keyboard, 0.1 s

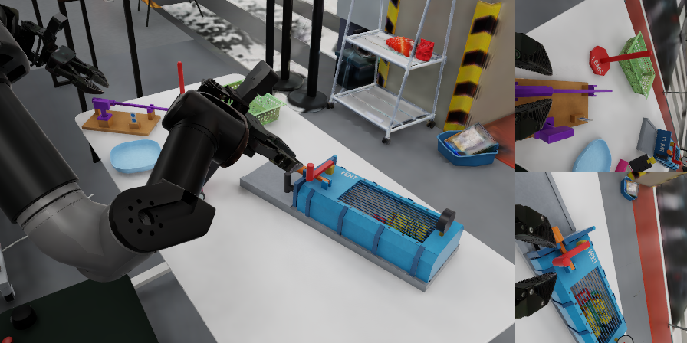R 79 561 805, 71 65 26, 33 2 -94, 35. L -458 631 1279, 81 57 -14, -18 1 -98, 34. Camera 722, 0 59 81, 100 0 0

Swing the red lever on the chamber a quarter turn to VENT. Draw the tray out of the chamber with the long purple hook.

R> a1 x1 L> r1 w1
